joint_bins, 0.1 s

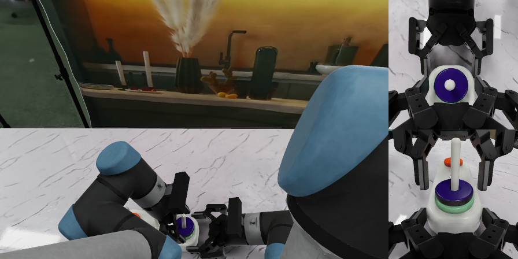R joints -203 -66 148 -143 -29 -123, 374 -1 27, 13 90 -42, 99 -14 1, 83. L joints -213 -81 138 -158 -113 62, 375 22 71, -6 -43 -90, -99 13 1, 70. Camera 79 -9 727, 70 0 -71, 0 -100 0

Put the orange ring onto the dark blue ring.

128 128 128 128 128 128 131 128 128 128 128 128 128 209
